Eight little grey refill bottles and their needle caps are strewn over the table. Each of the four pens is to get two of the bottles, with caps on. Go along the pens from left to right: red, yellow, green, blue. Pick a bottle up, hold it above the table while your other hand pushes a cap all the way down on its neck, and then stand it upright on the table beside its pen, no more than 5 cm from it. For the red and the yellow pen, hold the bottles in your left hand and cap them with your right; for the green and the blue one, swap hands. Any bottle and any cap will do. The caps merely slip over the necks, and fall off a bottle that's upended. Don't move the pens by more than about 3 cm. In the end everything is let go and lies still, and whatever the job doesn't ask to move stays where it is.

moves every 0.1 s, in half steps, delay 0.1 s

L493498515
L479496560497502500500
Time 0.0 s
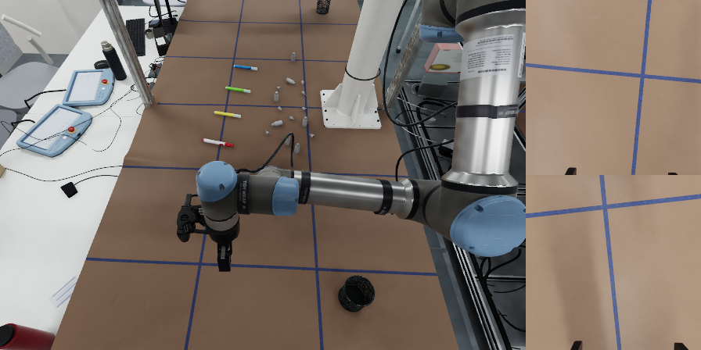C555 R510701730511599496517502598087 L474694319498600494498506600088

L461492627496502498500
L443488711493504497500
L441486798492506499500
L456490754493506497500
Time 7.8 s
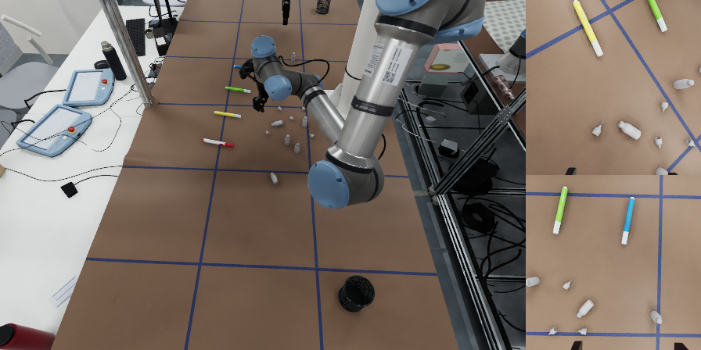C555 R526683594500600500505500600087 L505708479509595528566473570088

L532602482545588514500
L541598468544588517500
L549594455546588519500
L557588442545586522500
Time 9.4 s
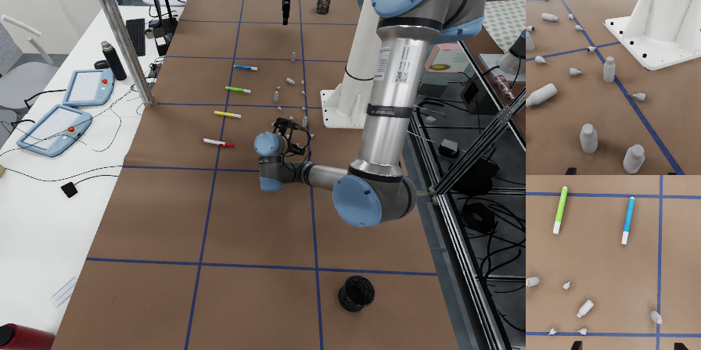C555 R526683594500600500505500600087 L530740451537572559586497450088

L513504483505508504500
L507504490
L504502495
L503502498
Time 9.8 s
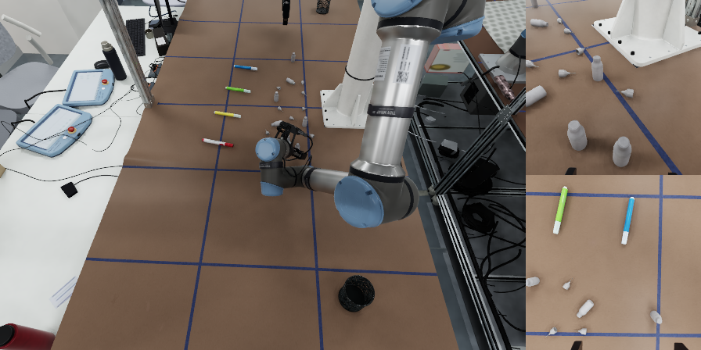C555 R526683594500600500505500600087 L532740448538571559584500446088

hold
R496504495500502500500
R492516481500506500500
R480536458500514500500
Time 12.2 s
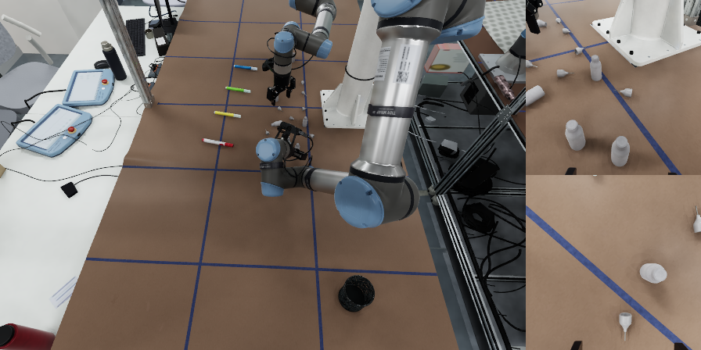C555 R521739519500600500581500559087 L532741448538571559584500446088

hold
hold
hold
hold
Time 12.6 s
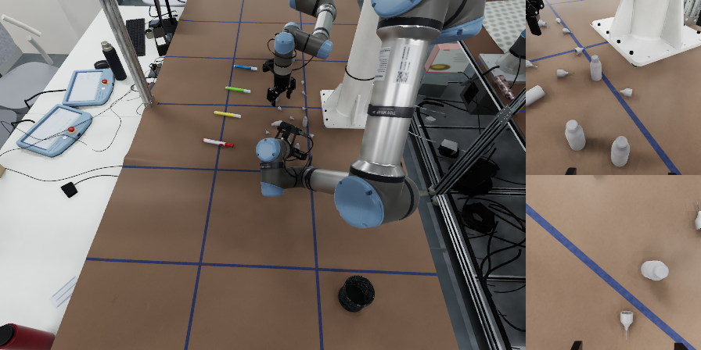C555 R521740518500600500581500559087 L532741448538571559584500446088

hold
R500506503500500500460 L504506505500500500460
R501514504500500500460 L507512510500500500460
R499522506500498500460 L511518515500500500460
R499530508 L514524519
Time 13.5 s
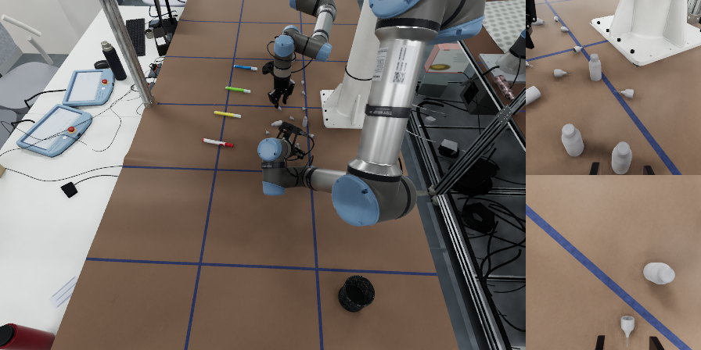C555 R520744519500600500580500560046 L534744451538571559584500446047

R500536507 L515526521
R499534506 L514526519
R499530506 L513522518
R501526504 L512520513
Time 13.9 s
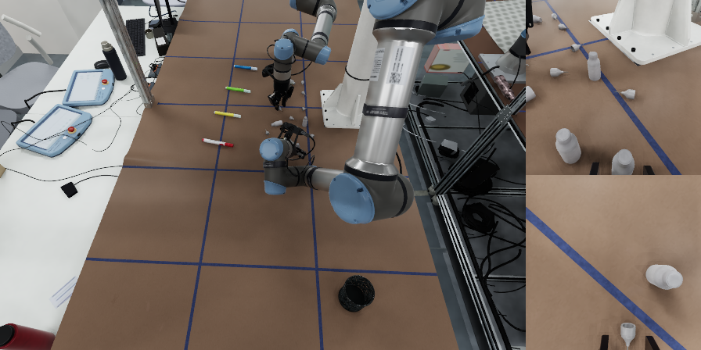C555 R520748519500600499580500560040 L535747454538571559584500446047

R501522504 L510514510
R501516504 L509512509
R501512504502502499460 L506508505500500500460
R501508504502502499460 L505506504500500500460
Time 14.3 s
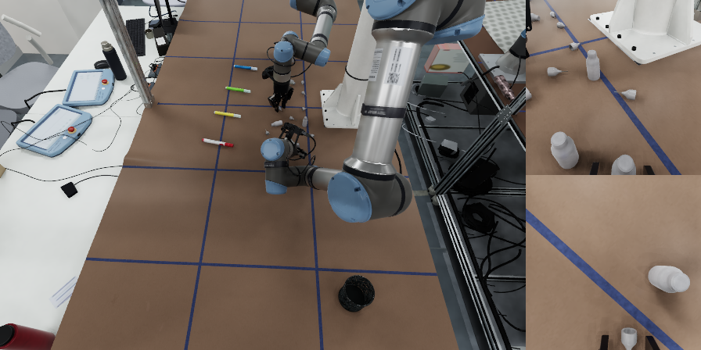C555 R520750519500600499580500560040 L536748455538571559584500446047

R501506502502502499460 L504504502500500500460
R501504502 L503504500
R500502500500500500468 L503504500500500500466
R500500500500500500481 L501502502500500500479
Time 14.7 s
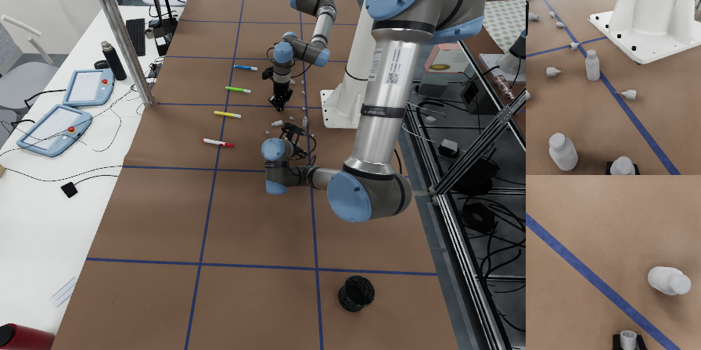C555 R520751520500600500580500560017 L537749455538571559584500445021

R501500502500500500485 L501502502500500500479
R501500502500500500485 L500502500500500500479
R501496502500500500485 L500498500
R501492502 L499494498
R500484500 L500486497
R500476500 L499476498
R500470500 L500470497
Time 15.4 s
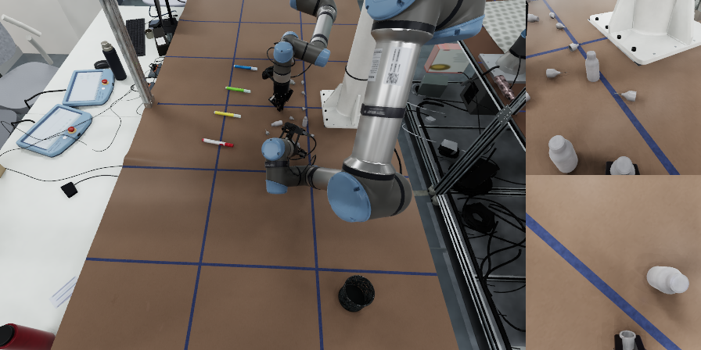C555 R521750520500600500580500560015 L537748456538571559584500445021

R498464501 L499464498
R496462501 L499462498
R496460501 L499462498
R496460501 L498460497
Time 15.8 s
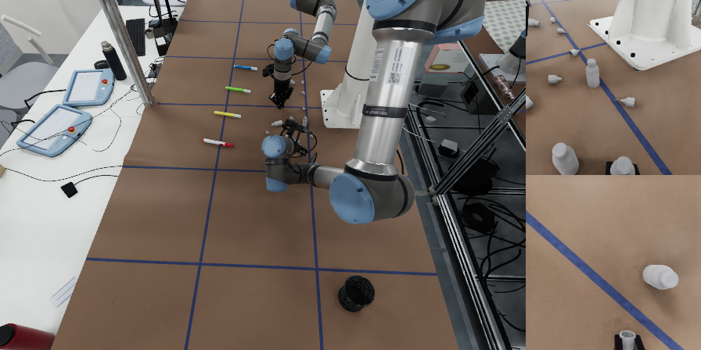C555 R521747520500600500580500560015 L537744456538571559584500445021

R497460500 L498460497
R497468500 L498470497
R497476500 L498478497
R497484500 L499488498
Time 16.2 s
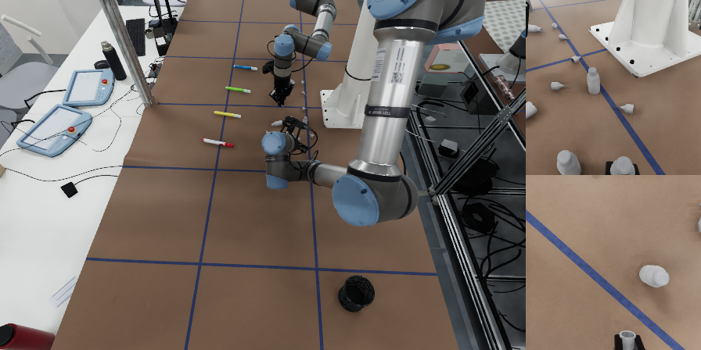C555 R521743520500600500580499560015 L537740456538571559584500445021

R496490498 L499492498
R496494498 L499496498
R497498500 L499496498
L498498497
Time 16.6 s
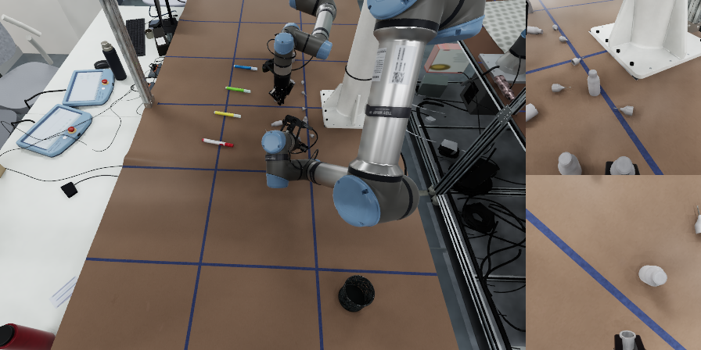C555 R521741520500600500580500560015 L537739456538571559584500445021

L499498498
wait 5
R499502498
R497502490497502502490
R494502477491504504490
R489500461483508507490
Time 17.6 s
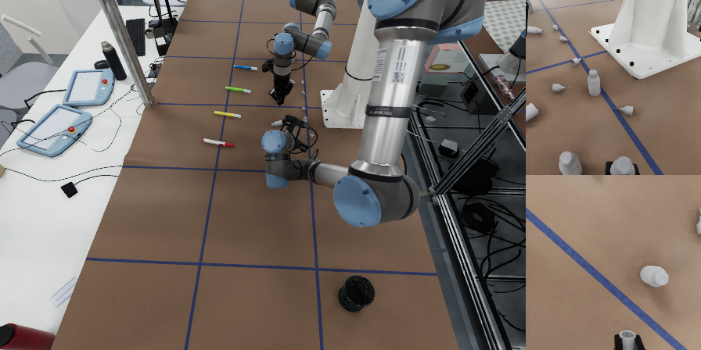C555 R520741519500600500580500560015 L537739456538571559584500445021

R486498443476512508490
R483496428470514509490
R479492416463518510490
R478484405455520510490
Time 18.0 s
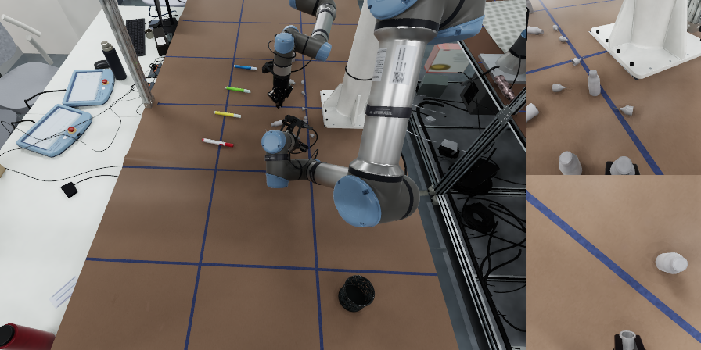C555 R518741513496599491583508556015 L537739456538571559584500445021

R477478396448524510490
R479468392444526508490
R479458389439528507490
R483448391435528505490
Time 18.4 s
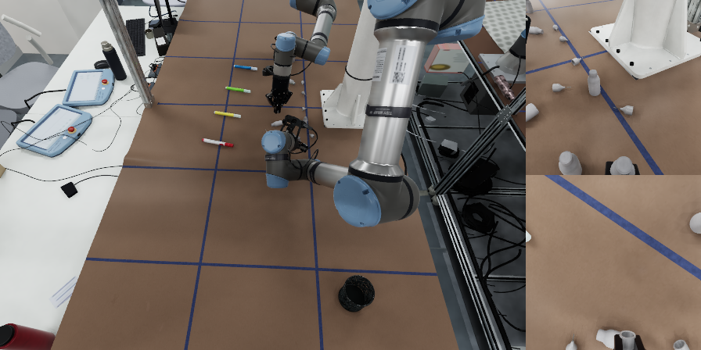C555 R515738501490595471587522545015 L537739456538571559584500445021

R486438394432528502490
R490428401428528500490
R495418410428528495490
R500410421425526492490
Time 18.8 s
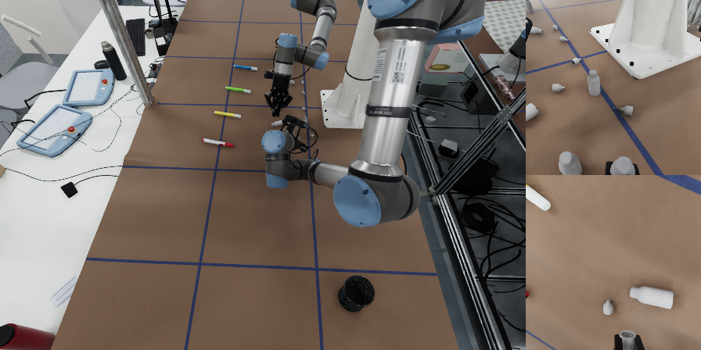C555 R513732488484583447590534526015 L537739456538571559584500445021

R505404435426524489490
R507402448426522487490
R511400460428520485490
R515402472431516483490
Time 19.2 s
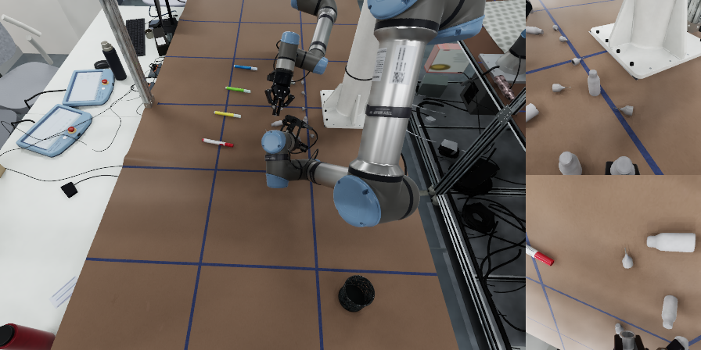C555 R513720479480564426593535505015 L537739456538571559584500445021

R516404484433514482490
R518410494438510483490
R518418502446508483490
R517426507451506483490
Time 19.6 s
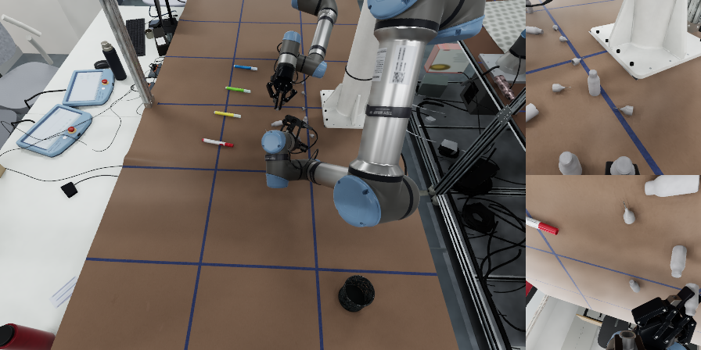C555 R514709477478543412595528490015 L537739456538571559584500445021

R517438510459504485490
R514450509466502487490
R511464509476502490490
R507478507484500494490
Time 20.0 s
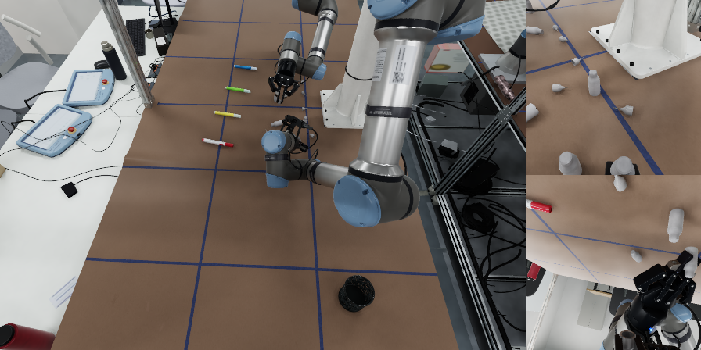C555 R516701478479527406597520484015 L537739456538571559584500445021

R505488504490500497490
R504494502
hold
hold
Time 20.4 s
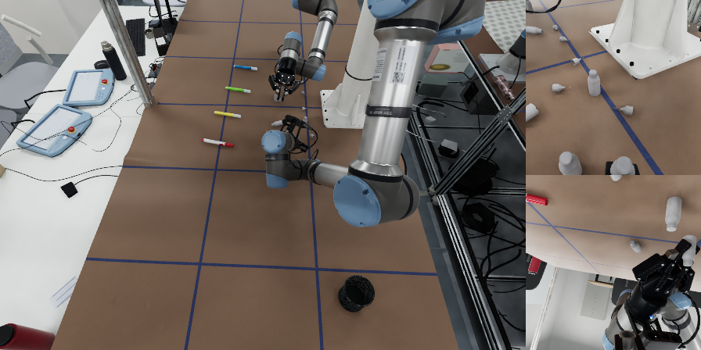C555 R517699478479523405597517483015 L537739456538571559584500445021

L493496507502496499490
L475482533506488498490
L446460569513478498490
L415434605521466495490
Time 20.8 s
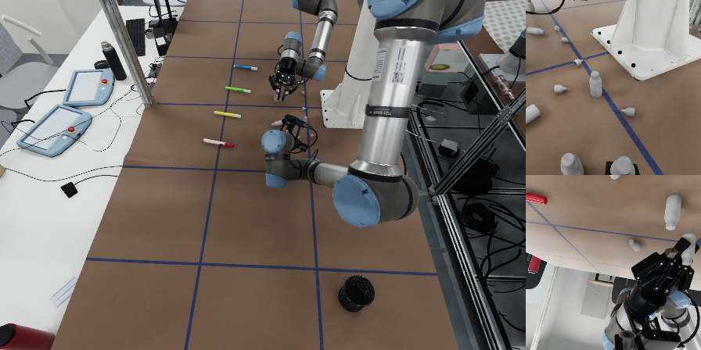C555 R517699478479522405597517483015 L536738457538570561585500447021

L394406633529456492490
L381384647535452487490
L383372646537452483490
L397374631537458483490
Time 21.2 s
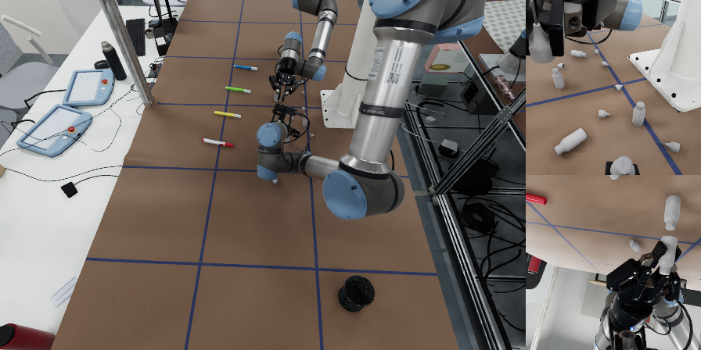C555 R517699478479523405597517483015 L525729472529562573592502462021

L419396600531470485490
L446428566522480489490
L468456538513488493490
L484476519506494495490
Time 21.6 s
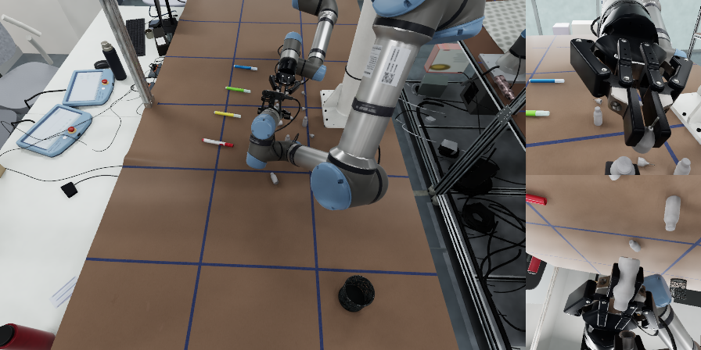C555 R517699478479523405597517483015 L514716485521550584597501475021

L491488509
L495494504
L496498501
hold
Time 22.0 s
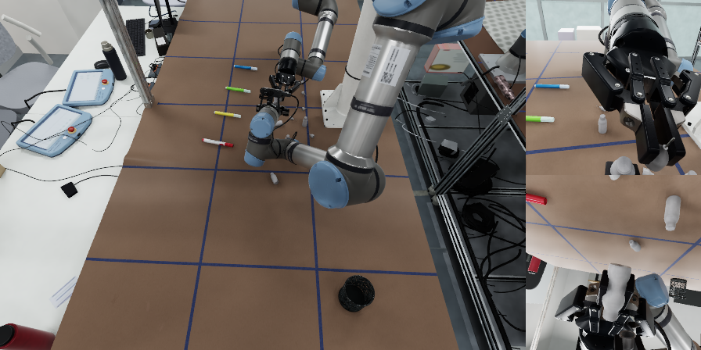C555 R517699478479523405597517483015 L513714486520548585597500477021

hold
hold
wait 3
R497504502505498511490
R495508504509494523490
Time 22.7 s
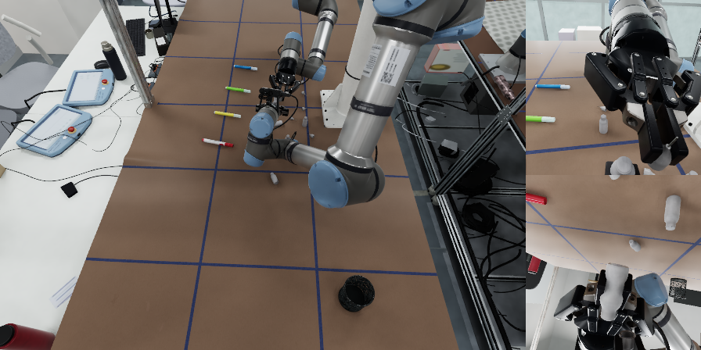C555 R517699478479523405597517483015 L512714486520548585597500477021

R492512503515492534490
R489516505518490542490
R487516507516490543490
R486514508513490542490
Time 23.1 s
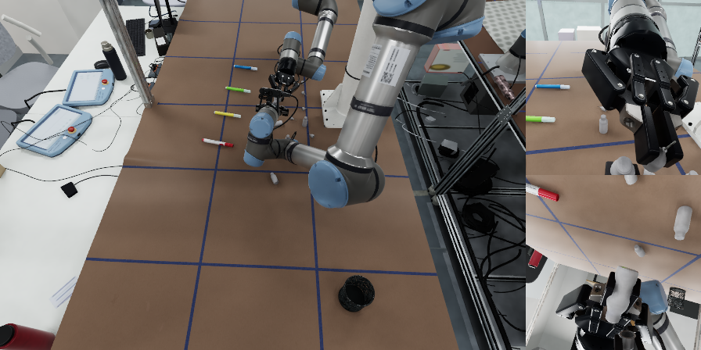C555 R516700479479525405595529487015 L512714486520548585597500477021

R487510507511492532490
R486508505506494523490
R486508505504496512490
R488506504502498506490
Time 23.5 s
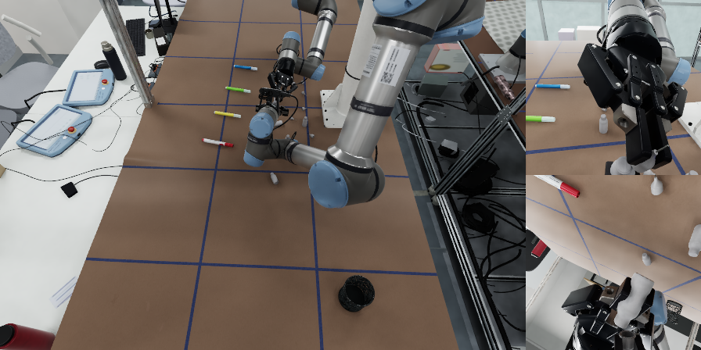C555 R515701480479526406590543492015 L512714486520548585597500477021

R490504503
R488502501
R491502501
R491502501
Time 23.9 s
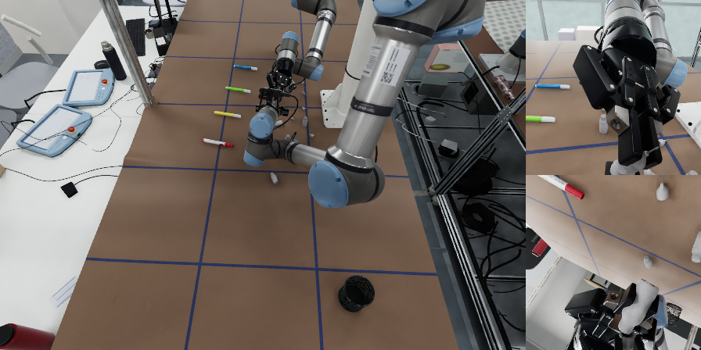C555 R514702480479526406589545493015 L512714486520548585597500477021

R491502501
R491502501
R491504501
R491504501
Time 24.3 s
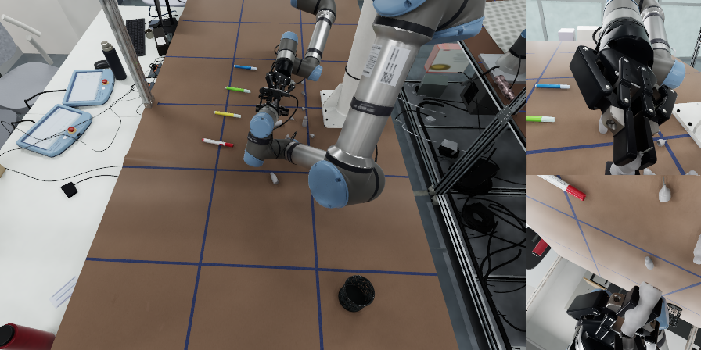C555 R513702480479526406589545493015 L513714486520548585597500477021

R493504500
R491506501499502496490
R492506503500502493490
R491506504496506478490
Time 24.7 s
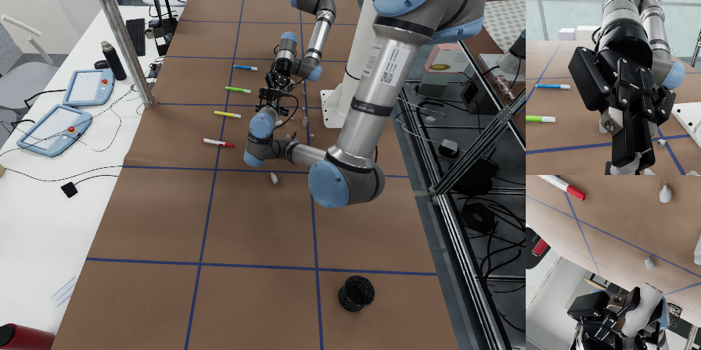C555 R513702480479526406589544493015 L512714486520548585597500478021

R491506504494510467490
R490506503494510467490
R490508503491514460490
R491508504492514454490
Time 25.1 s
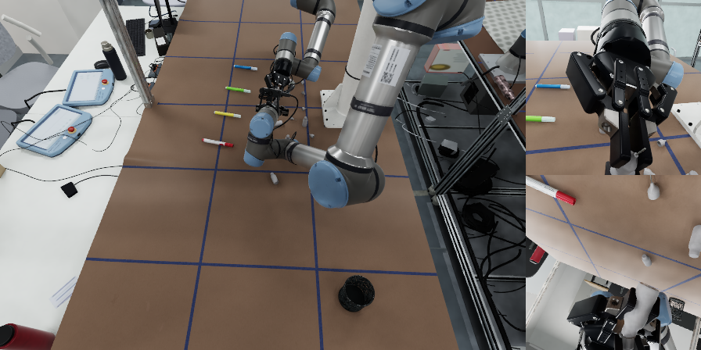C555 R512702480480526406593534489015 L512714486520548585597500478021

R491508504488516449490
R492508503489516447490
R495508504490514455490
R497508502493512463490
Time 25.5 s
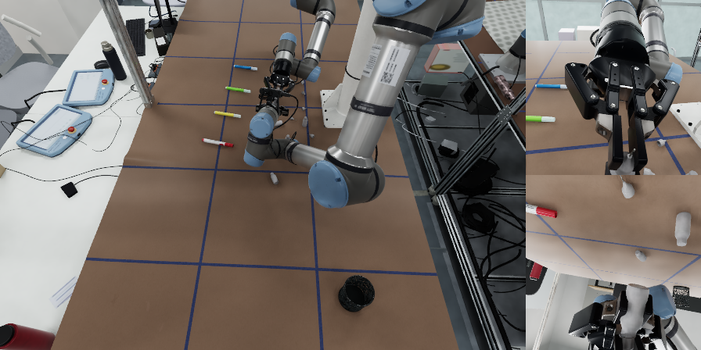C555 R512703481479525406597514482015 L513714486520548585597500477021

R497506502495508476490
R498506501498506487490
R498506501500504493490
R498504501
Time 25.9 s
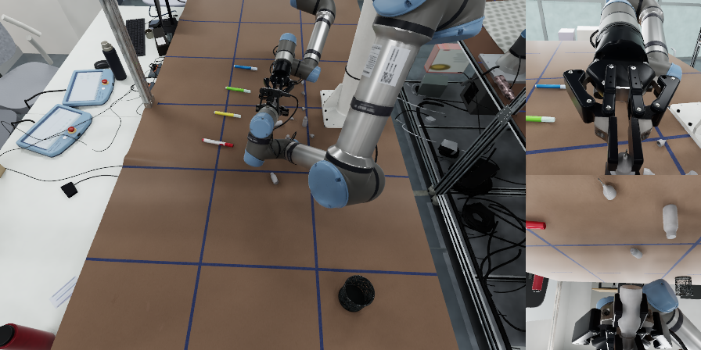C555 R511703481479525406598502479015 L513714486520548585597500477021

R498504501
R500504500
hold
hold
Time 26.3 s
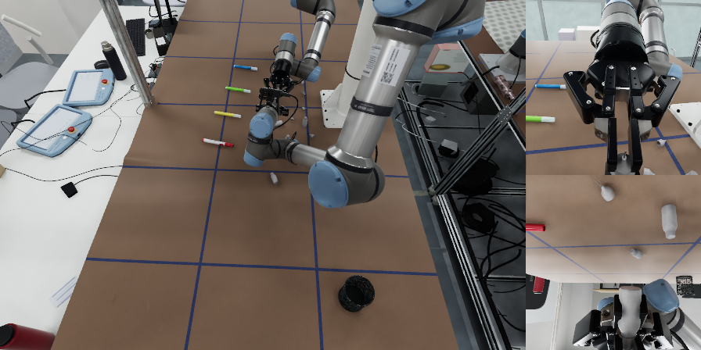C555 R511703481478526406597501478015 L513714486520548585597500477021

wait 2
R501502502
R501504502
R501504502
R501506502
R501506502
R501506502
R501504502500500500525
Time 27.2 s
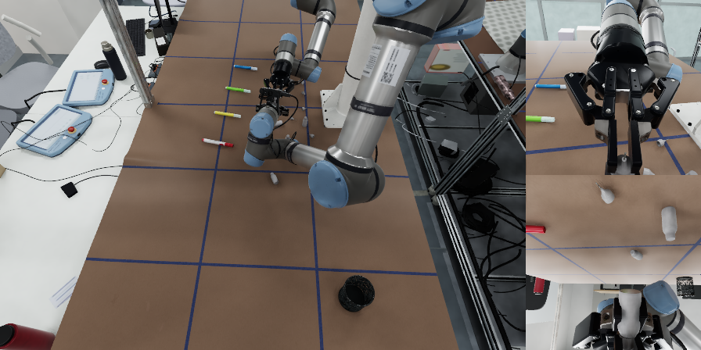C555 R511704481478526406597501477015 L513714486520548585597499477021

R500502500500500500525
R500500500500500500525
R500500500500498500525
R501490504500498500523
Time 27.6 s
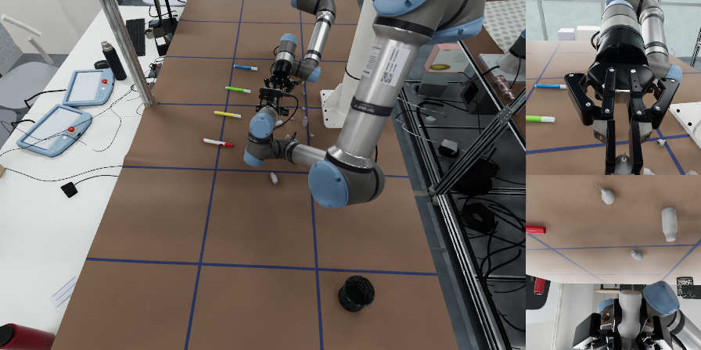C555 R511704481478526406597501477024 L513714486520548585597499477021

R503480508500498500508
R504472512
R503464515
R502460513
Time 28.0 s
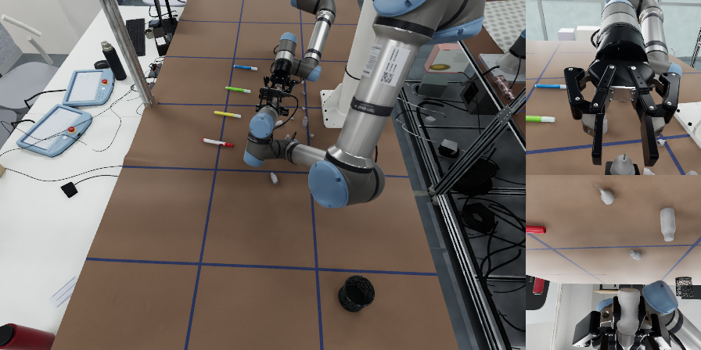C555 R512703482478526406598501478040 L513714486520548585597500477021

R501458512
R500466507
R501476504
R500484503
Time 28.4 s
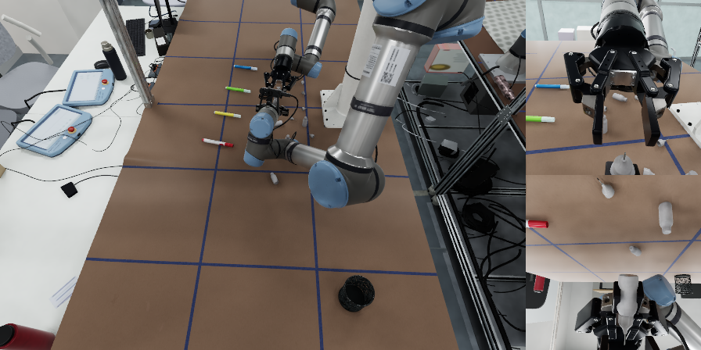C555 R512699484478526406598502478040 L513714486520548585597500477021

R498490501
R498492501
R499496498
hold
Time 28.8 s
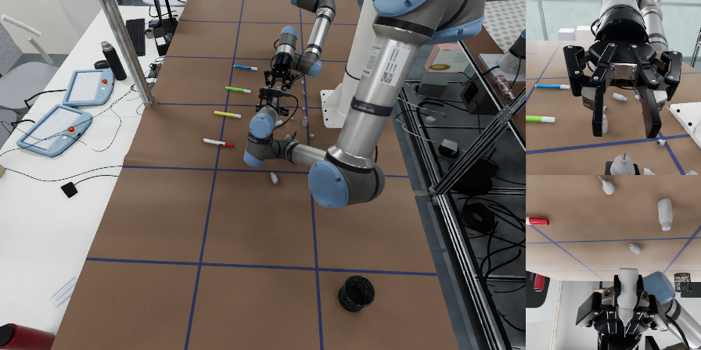C555 R512698484479526406598502478040 L513714486520548585597500477021

hold
L491504504497496500490
L459518512493482497490
L414540520487462492490
L362564523481440487490
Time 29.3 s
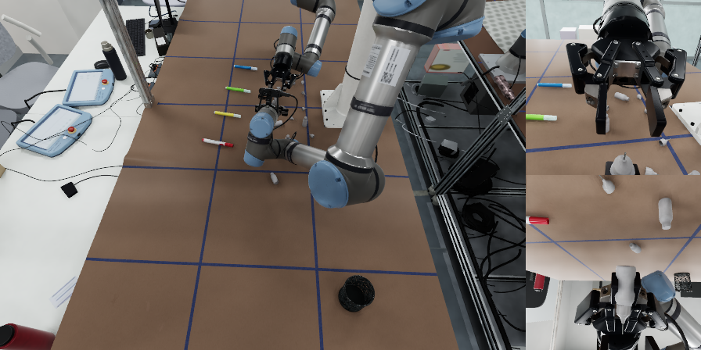C555 R512698484479526406598501478040 L511714487518549585598499480021

L312590519474418484490
L273610506469402485490
L250620485468390486490
L303596479474414491490
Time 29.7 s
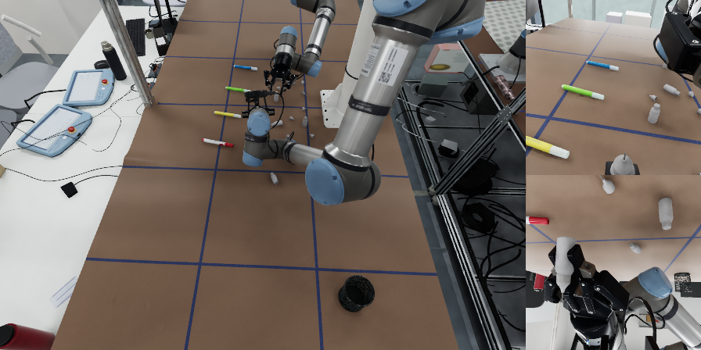C555 R512698484479526406598501478040 L490724489495557582599493511021

L303594459475412493490
L311586443476414498490
L318582432477414502490
L335570429478422504490
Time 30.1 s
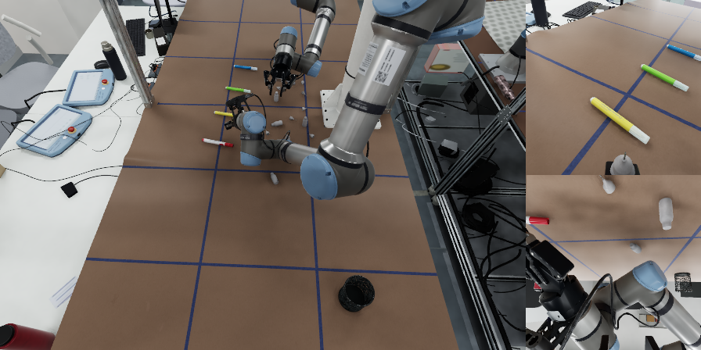C555 R512698484479526406598502478040 L466736485468566568587493548021

L374552438484440504490
L417534456488460504490
L451518473492476503490
L473508487497488502490
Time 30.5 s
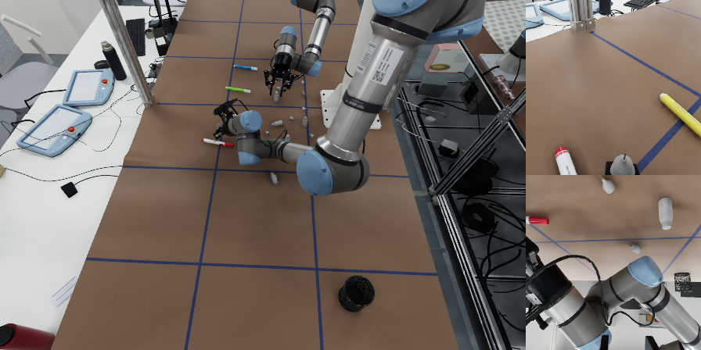C555 R512698484479526406598501478040 L449743478450570551571499570021

L486504495
L494502499
hold
hold
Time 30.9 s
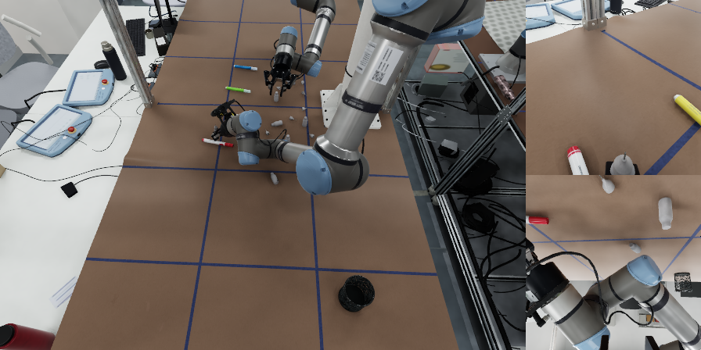C555 R512698484479526406598501478040 L447744476448570548568500573021

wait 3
L501506502
L501512502
L503518500
L503524500
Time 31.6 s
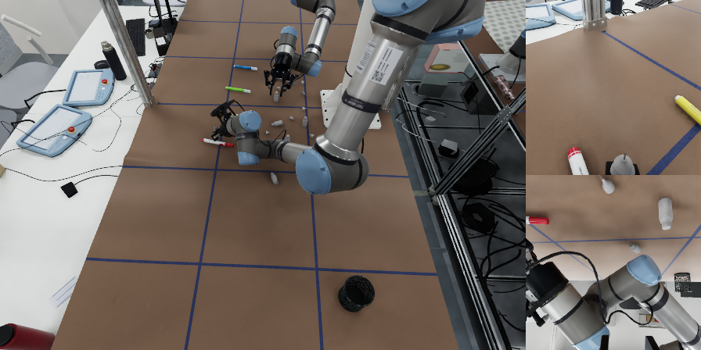C555 R512698484479526406598501478040 L446745476448570549568500573021

L503522500
L503522500
L501516502
L501514502
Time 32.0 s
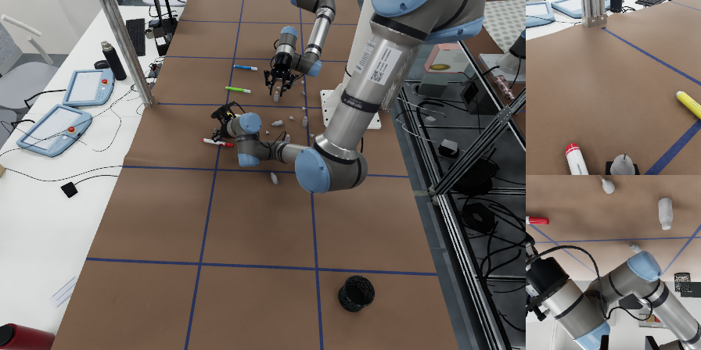C555 R512698484479526406598501478040 L447747476448570549568500573021

L500510500
L500508500
L502504499
hold
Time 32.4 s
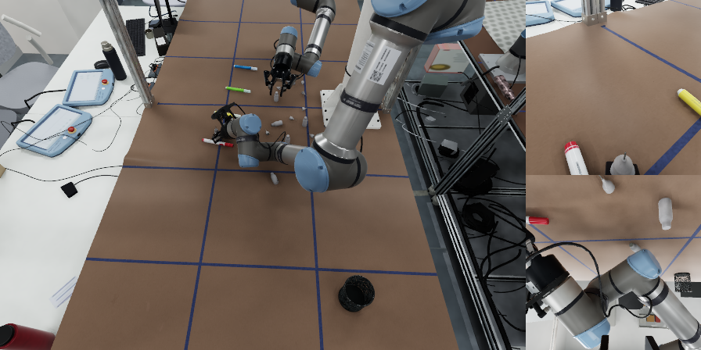C555 R512698484479526406598501478040 L447748476448570549568500573021

L503502500500500500514
L503502500500500500513
L503502500500500500513
L502500499500500500513
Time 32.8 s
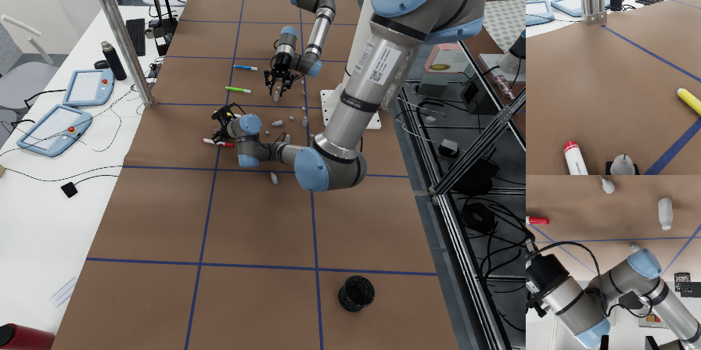C555 R512698484479526406598501478040 L447749477448570549568500573022

L502500499500500500510
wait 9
L498494501
L498488501
L498482501
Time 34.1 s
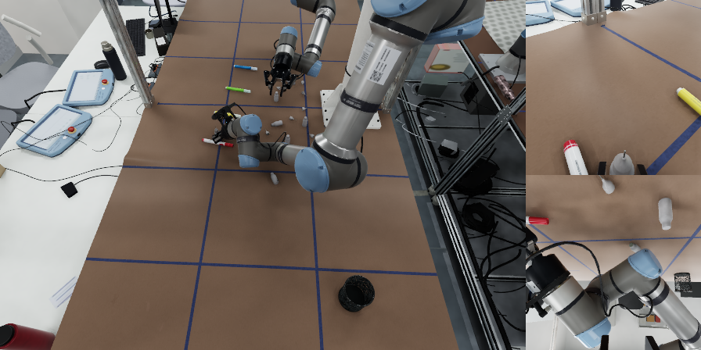C555 R512698484479526406598501478040 L447748477448570549568500573034

L499478498
L498474497
L498472497
L498472497
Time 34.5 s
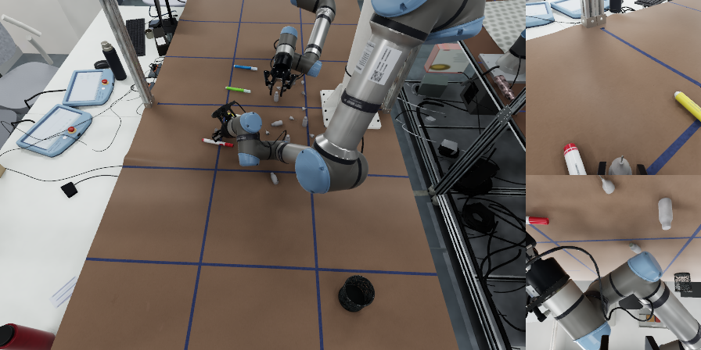C555 R512698484479526406598501478040 L447746477448570549568500573034

L498472497
L499472498500500500513
L499470498500500500513
L497470500500500500513
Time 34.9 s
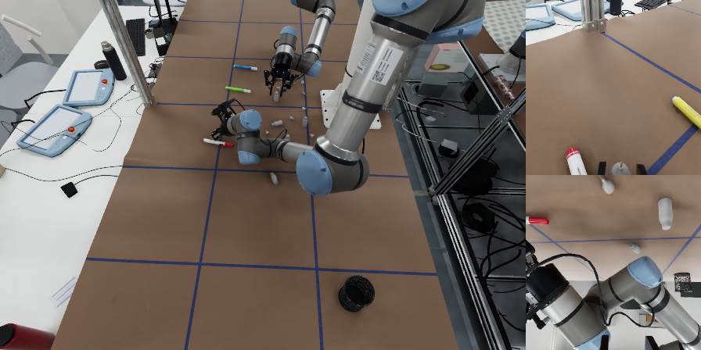C555 R512698484479526406598501478040 L447743477448570549568500573034

L497470500500500500513
L496470498
L498472497
L498478497
